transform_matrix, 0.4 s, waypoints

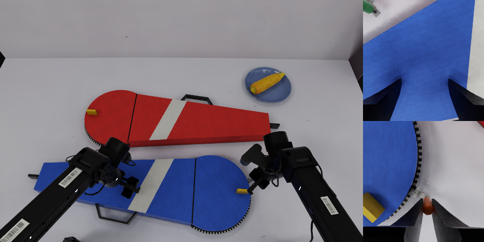R 247 -247 69, 18 13 -98, 69 -72 3, 12. L 216 197 65, 12 -6 -99, -43 -90 0, 69. Camera -41 -2 880, 52 1 -85, 1 -100 0
right matrix: 0.701 0.691 0.177 0.247 0.679 -0.722 0.132 -0.247 0.219 0.028 -0.975 0.069; gripper: 0.012
left matrix: 0.895 -0.428 0.123 0.216 -0.425 -0.904 -0.056 0.197 0.135 -0.002 -0.991 0.065; gripper: 0.069

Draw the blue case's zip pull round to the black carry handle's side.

right matrix: 0.695 0.707 0.131 0.175 0.694 -0.708 0.134 -0.247 0.187 -0.002 -0.982 0.066; gripper: 0.000
left matrix: 0.896 -0.429 0.113 0.220 -0.427 -0.903 -0.044 0.196 0.121 -0.009 -0.993 0.054
